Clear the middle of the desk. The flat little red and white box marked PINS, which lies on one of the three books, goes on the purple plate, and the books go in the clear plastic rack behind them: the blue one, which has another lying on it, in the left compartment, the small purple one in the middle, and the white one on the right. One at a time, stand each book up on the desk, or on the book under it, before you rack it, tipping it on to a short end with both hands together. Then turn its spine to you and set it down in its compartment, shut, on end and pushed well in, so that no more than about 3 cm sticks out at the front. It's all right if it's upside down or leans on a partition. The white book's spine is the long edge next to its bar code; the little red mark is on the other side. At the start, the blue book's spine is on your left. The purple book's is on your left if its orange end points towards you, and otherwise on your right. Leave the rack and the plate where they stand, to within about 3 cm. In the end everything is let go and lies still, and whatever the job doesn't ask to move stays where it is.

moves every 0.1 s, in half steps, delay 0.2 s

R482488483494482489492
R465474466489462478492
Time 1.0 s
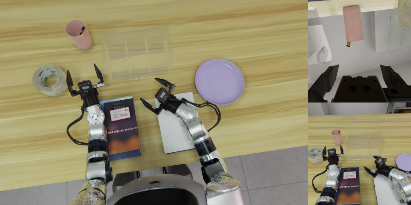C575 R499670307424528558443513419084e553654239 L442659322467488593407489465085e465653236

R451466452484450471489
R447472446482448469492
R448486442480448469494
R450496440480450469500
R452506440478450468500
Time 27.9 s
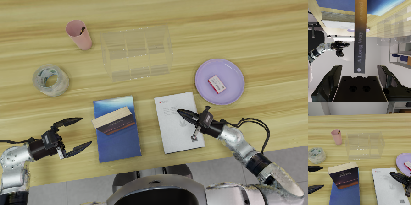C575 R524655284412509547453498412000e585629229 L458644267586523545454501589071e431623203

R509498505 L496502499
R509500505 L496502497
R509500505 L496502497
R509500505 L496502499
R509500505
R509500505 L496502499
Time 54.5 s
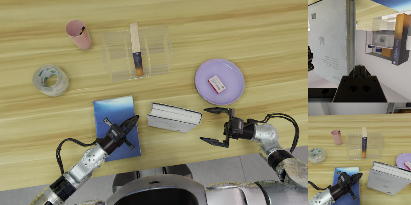C575 R542650273402508517483498402083e588618234 L494655280568510573427502568000e435637213

R445508506496496497491
R449508503498498500483
R453508501500498500488
R468506497500498500460
R482502495500496500460
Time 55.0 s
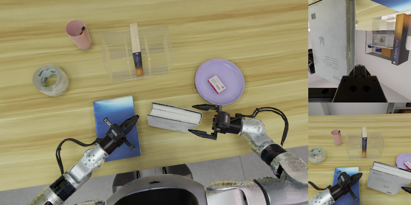C575 R532651277402509517482497402067e587619236 L494655280568510573426502568000e435636213

R492500497500498500460
R496500499500498500461
R496500499500498500461
R496500497500498500461
R496464497503498509490
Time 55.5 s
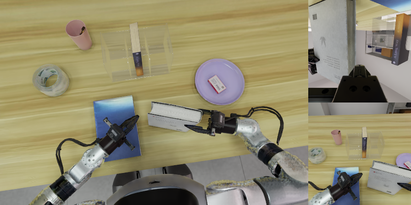C575 R530651277402509517483497401039e587619237 L494655280568510573426502568000e435636213

R496428497504498517490
R488420512506520517490
R475418533513542518490
R471436546516556515490
R469448542517552511490
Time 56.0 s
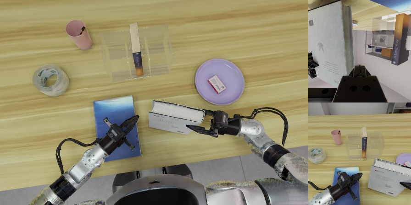C575 R530646277403510524476492403039e588614236 L494655280568510573426502568000e435636213

R468456536517552509490
R470460536517552509490
R470462536517552509490
R469460534517552509490
R470456536517552507490
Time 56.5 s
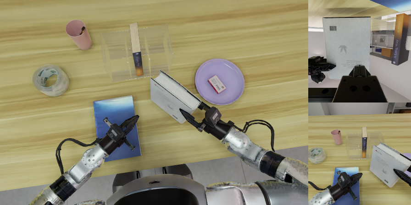C575 R528645288425511565434496425039e588614235 L494655280568510573426502568000e435636213

R473454534517552507490
R475456531517548507490
R478460523515542506490
R484464516514530504490
R488464510514520504490
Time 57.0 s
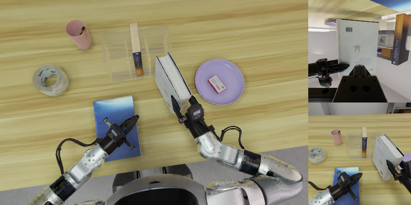C575 R523644296461509592408499461039e583629238 L494655280568510573426502568000e435636213

R493462505515510506490
R492458501515502508490
R492456501517500509490
R490454501517498511490
R490454501517498511490
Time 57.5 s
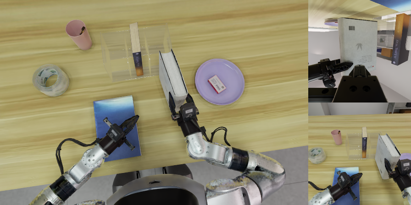C575 R522645298470511595405502470039e579635240 L494655280568510573426502568000e435636213

R492454501517498511490
R492454501517498511490
R492454501517498511490
R479450533516500513490
R468446564517502511490
R467460588511506510490
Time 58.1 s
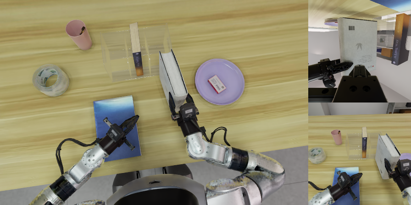C575 R522644298470510595405502470039e578636241 L494655280568510573426502568000e435636212

R476478592505512505490
R478486592504514503490
R479482590506514503490
R483480584507512505490
R486478581507512505490
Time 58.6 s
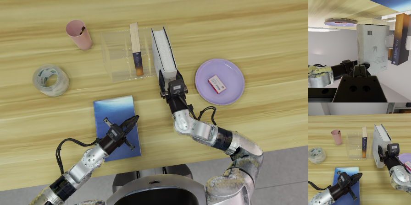C575 R514641316475506597403502475039e568639253 L494655280568510573426502568000e435636212

R489474577507512505490
R487468573509510507490
R493470549509506507490
R498472526509504507490
R499486510507502507490
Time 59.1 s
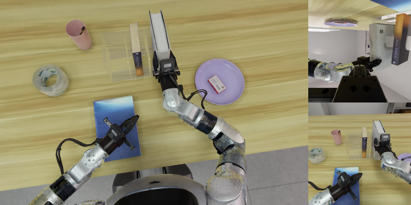C575 R511643331482508598402503482039e558639261 L494655280568510573426502568000e435636212

R493498505505500509490
R491510505503498507490
R491514505503498505490
R491518505e483516491
R490528501498498500490e483516489
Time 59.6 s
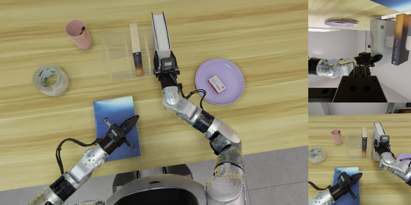C575 R512648333484509598401500484039e556641260 L494655280568510573426502568000e435636212

R492522501
R492520499494496497490
R492518497494496497490
R492518497494498497490
R492518497493498495490
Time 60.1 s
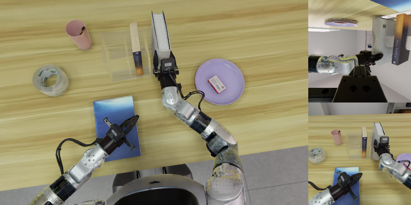C575 R512649334484506599401498484039e554642259 L494655280568510573426502568000e435636212

R492518497493498495490
R493518495494498497490
R492516497494498497490
R496512497494498497514
R498510500493496495508
R498508500494498497523
R496498499498498502517
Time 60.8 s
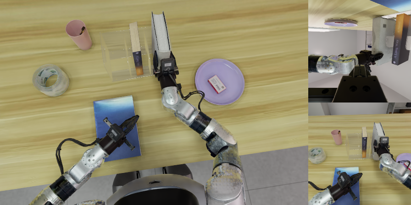C575 R512650334484508598401501484047e554642259 L494655280568510573426502568000e435636212

R492496499498498502510
R492498499
R494500499
R494496499
R494496499
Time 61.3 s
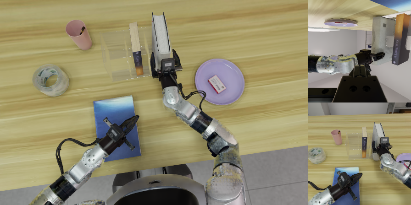C575 R512650334484509598401501484063e555642259 L494655280568510573426502568000e435636212

R496492485
R498488471
R501488454
R498488443
R498488433
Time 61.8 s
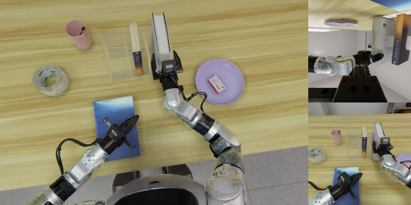C575 R513649330484509598401501484063e558642257 L494655280568510573426502568000e435636212

R497488427
R480516432479486505488
R460544440460476510488
R450566444444472512481 L457520504476492498500
R450572444440470511486 L416542508452484497500
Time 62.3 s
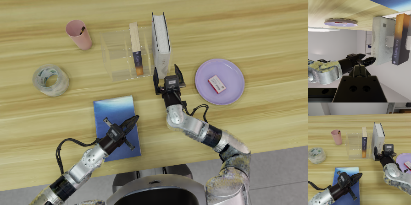C575 R513649318480515597402498480056e563643253 L494655280568510573426502568000e434635212

R450572444440470511480 L387556511434478494500
R450570442440470511486 L385556515433478490500
R450568442440470511480 L383556515433476490500
R450570442440468511486 L381556515431476490500
R452568442440468511479e480504509 L383556511430476492500
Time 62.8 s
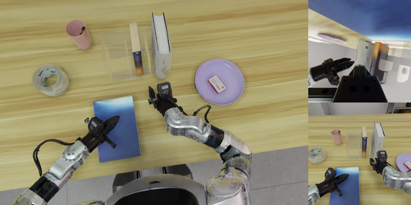C575 R504664306460551576408479466025e563643253 L474666281559538571420525554000e430626213

R454564445440470511485e474504512 L385556509428474491500
R461552452444472512500 L401552501432476492500
R470542459450476511500 L418546494438478493500
R478530468460482508500 L443534489454484495500
R482520473471486506500 L459524490466488497500
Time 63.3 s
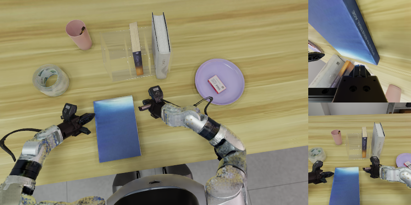C575 R495678296442573537419455462000e559643256 L450677284552568551415549520000e429622222

R487510480483490504500e484508500 L475514492482492499500
R489504482491494503500e487512494 L486506498492496499500
R493498493 L494500501
L495498503
R497498495 L497496506
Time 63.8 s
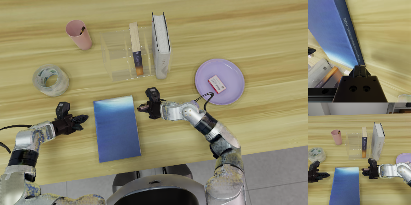C575 R493681292438575524423448464000e557643258 L445681283551575543415552509000e430623227

R495498495 L497496506
R495498493 L497496506
R495498495 L497494506
R495498495 L497494506
R495498493 L497494506
R495498493 L497494506
R495498495 L497494506
R495498495 L497496506
R495498495 L495496505
R495498495 L497496506
R495498495 L497496504
R495498495 L497496504
R496498497 L499496504
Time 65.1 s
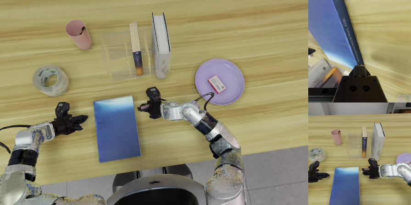C575 R493681292439575524422448464000e557643257 L445681283551575543415552509000e430623227

R496498497 L497496504
R496500497 L497496504
R496498497 L497496504
R496498497 L497496504
R496498497 L497496504
R496498497 L497496504
L497496504
R499516496498498502500 L497514508
R495534493 L499530510500498502500
R493544493 L503540509
R491542493 L506538503
R491530495 L506526503
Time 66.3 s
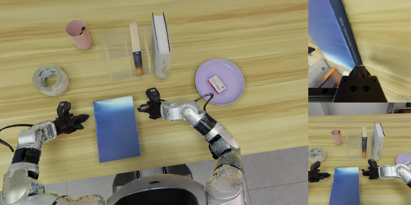C575 R492684292438575523423447464000e556644257 L445684284551574544416553508000e431625229

R481518493 L514514502
R475508492 L522508501
R477504493 L528502502
R481502495 L529498506
R477500494 L530496504
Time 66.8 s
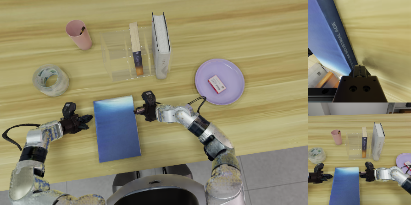C575 R488688291437574523424447464000e553645257 L448688284549576543414550508000e432628229

R473500494 L530496504
R471496490 L534494503
R470492487499494506500 L538492504501502492500
R466488485499492508500 L544490505501504490500
R466488483499492510500 L542490504502504488500
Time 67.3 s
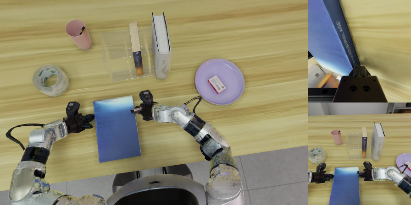C575 R488689292442577526420451465000e550646257 L449688285544578544412547506000e432628229

R466486481499492510500 L544490505502506484500
R464486481499492510500 L546490505502506484500
R462486480499492510500 L546490505502506484500
R462486480498492512500 L546490505502506484500
R462484480498492512500 L546490505505508482500
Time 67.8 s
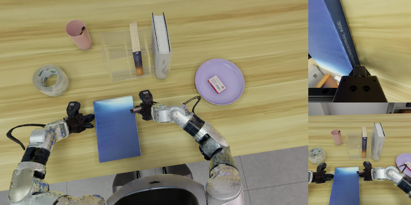C575 R488690293443578526419453465000e550645257 L449689285542580544411544504000e432628228

R462484480496492514500 L546490505505508482500
R462484480496492514500 L546490505505508482500
R462484480496492514500 L546490505502508484500
R463484478496492514500 L546490505502508484500
R463484478496492514500 L546490503503508482500
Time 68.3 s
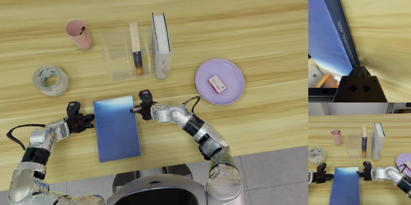C575 R487690293444578527419453465000e550645257 L449689285541580544410544504000e432627228

R463484478496492514500 L546488505503508482500
R462460480510488518500 L545466507517510482500
R460436484523484524500 L545442507531510482500
R453416493534480529500 L544424515543510482500
R447410502538478532500 L542412529549508483500
R442414510536474532500 L539412538551506483500
R438416509536468532500 L537412540551506483500
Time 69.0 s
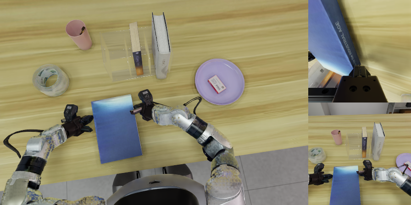C575 R487683294439571534423455456000e552645257 L449683284542573554411543511000e430625222

R436418509535464534500 L536414542553506486500
R434420506533462533500 L535416540552506488500
R435424504533460533500 L535418538552506492500
R435424500533456533500 L535418534552508494500
R440426495533456535500 L538418530553510496500
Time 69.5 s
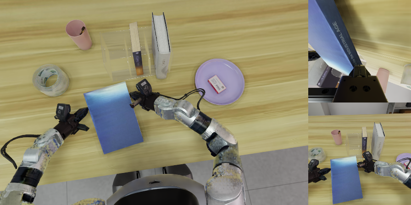C575 R483670305425551543436464432000e554641260 L447671290537553576409536520000e429623216

R445428492533454535500 L541420526553510498500
R450430484533454533500 L544422519553512500500
R453432477534454531500 L547422513552514502500
R457436463536456532500 L550426503552516504500
R462438454536458532500 L553428496552518506500
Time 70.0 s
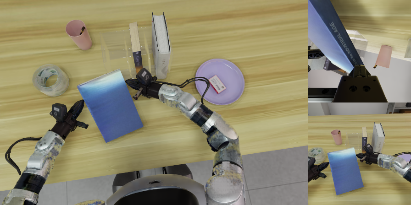C575 R481662311413532538454474415000e554639263 L446662294532534588406525525000e429624213

R472440433538460530500 L560432477551520510500
R478446416536460528500 L566436463551524512500
R484450403538462528500 L570440450549526513500
R487454395539462526500 L571448442548528515500
R490462387541462524500 L574454436546530515500e520522462
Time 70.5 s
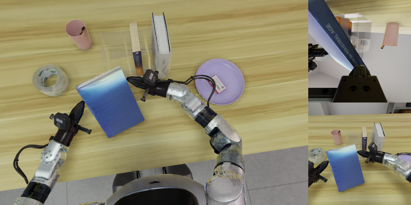C575 R483653309405510531468492406000e556640261 L450654290532512594405507532000e431627207

R493470384541462522500 L575462432546530517500
R493478386538462520500 L571470432541530520500
R492486390532462515500 L566478437535530521500
R489494399527464508500 L561486444528528516500
R482500414518466505500e495518479 L551492459517524511500
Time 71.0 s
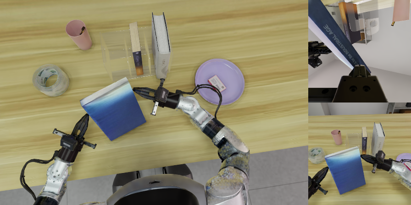C575 R490647297404487523475516405000e562644253 L457648277540488591409482537000e435631199

R482506420516468502500e493518481 L546496462513524510500
R485508423514468502500 L544498464511522510500
R485510425516470500500 L544500464511522510500
R486512429512470500500 L540502465509520507500
R486514433512472498500 L539504467509518507500
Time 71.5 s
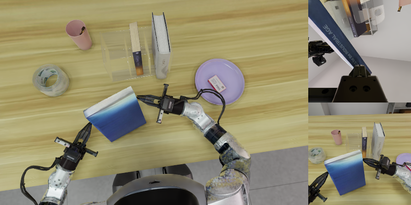C575 R492645291403480517478525406000e564645250 L459646272545482588412473539000e437633196

R485516435510474498500 L537504467507518507500
R487518437510476498500 L537506469507518507500
R486518441509476495500 L534506473505516507500
R483518449505476495500 L532508478501514504500
R481520453503478494500 L529508484499514504500
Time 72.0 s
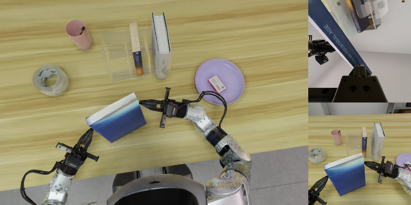C575 R494645287404476512481533408000e564646248 L461646268549477584415465540000e439634195

R482520457501480494500 L528508486498512502500
R482520459499480494500 L526508488498512502500
R482520459499480492500 L526508488496512501500
R482520459499480492500 L526508488496512501500
R482520459499480494500 L526508488496512499500
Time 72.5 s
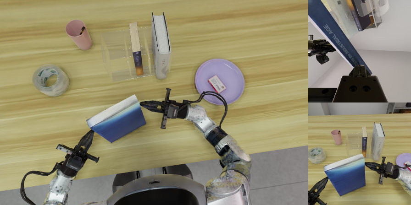C575 R495645286404476510482534408000e564646248 L462646267549477584416464540000e439634195

R482518459499480494500 L526508488496512499500
R482518459499480494500 L526508488496512499500
R482518461497482493500 L524506489498512502500
R480518461497482493500 L524506489498512502500
R480518461499482494500 L524506489498512502500
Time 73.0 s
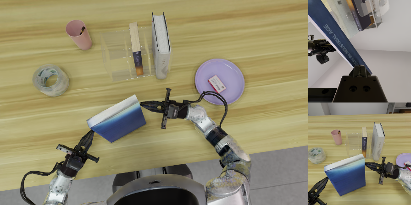C575 R495645286403476510482535408000e564646248 L462646267550477584416464540000e439634195

R480518461499482494500 L526506490496510499500
R480518461499482494500 L526508490496510499500
R485518453503482496500 L529508482502512502500
R490518448506482499500 L534508475505512507500
R490518442510482499500 L537508471509512509500
R490518442512482500500 L537508471508512511500
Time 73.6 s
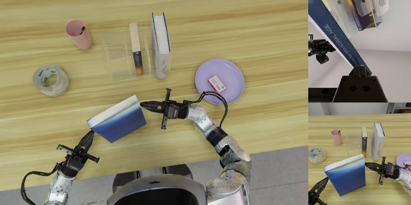C575 R495645285404475509482535408000e564646247 L462646266550476583416463539000e440635194

R492518442514482500500 L539508469508512511500
R492518442514482500500 L539508469508512511500
R488518448510482498500 L534506477505512507500
R484518455505482495500 L531506482501512504500
R493522467503482494500 L517510480498512502500
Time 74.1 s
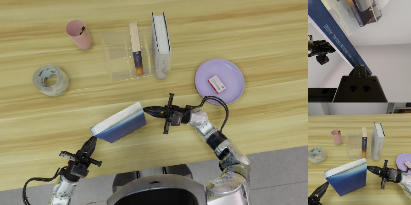C575 R497645282405470507480542411000e564648245 L464646263551473582418455536000e443637192

R504524474501482494500 L504512472498512502500
R520524489499484494500 L485512465498510500500
R534518505497490495500 L467508465496506497500
R535516509479510493514 L465504479481510493524
R531516509463528488512 L475508488463520490524
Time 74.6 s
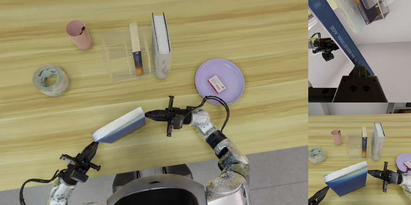C575 R500648278404474496491545411000e565647244 L463647258558474577423451541000e440634195

R519520495454532485521 L486512496449526486535
R509518491454532483514 L492514501446526484521
R511518494454534483520 L496514501444524484523e475448535
R513520492454534483514 L496518499442522485514e487456522
R513518494458530486520 L500514502447520486520
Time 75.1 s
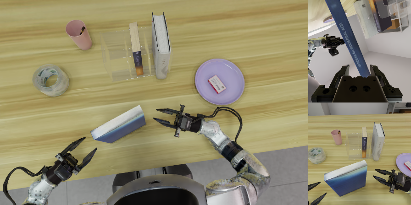C575 R506652280404487525473521406026e575642237 L460648258573493568434467567045e431623203

R513516496462528486514 L501510504455520489514
R510510498471522492507 L502512500465514491507
R507508497479516495500 L500510498473508492500
R505506497486508498500 L499508496485504494500
R503506496492504499500 L499506496490500497500
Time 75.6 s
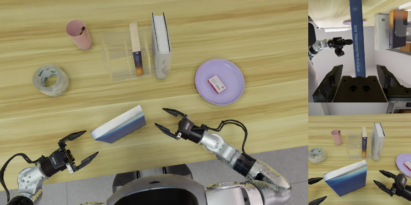C575 R509656279411507546454501411049e582635231 L461650259584508554446496584068e429615208

R503506496 L498506498
R503504496 L498506498
R501504494 L499506496
R501504494 L499506496
R503504496 L498504498
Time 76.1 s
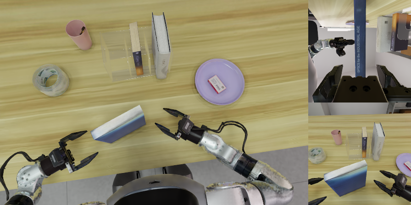C575 R510656279412509547453499412049e582634231 L461650259584508553447499585068e428615208

R503506496 L498504498
R503506496 L498504498
R503506496 L498504498
R503506496 L498504498
R503506496 L498504498
R501504496 L498504498
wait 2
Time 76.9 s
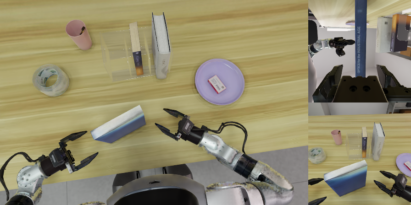C575 R510656279412509547453499412049e582634231 L461650259584509553446500584068e428615208

hold
L516500515500502500500
L534500527500506500500
L554502532498508500492
L558506529496506499492
L553508524498504500483
L547508521500504500487
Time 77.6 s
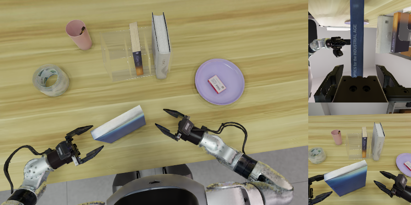C575 R510656279412509547453498412049e582634231 L466650264585508553447501585063e428616210

L531506511500502502460
L516502502500502502460
L508498499500502500466
L504498501502502500476
L504498501502502500476
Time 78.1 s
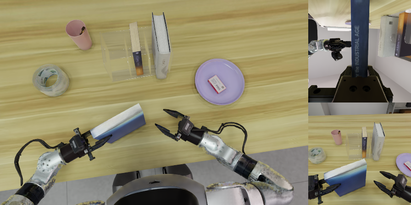C575 R510656279412509547453498412049e582634231 L473651267585509552448502585025e428619211

L504498501502502500476
L504466501505502493490
L504434501510502485490
L506424517512482486490
L508420540518460489490
L508436552517446492490
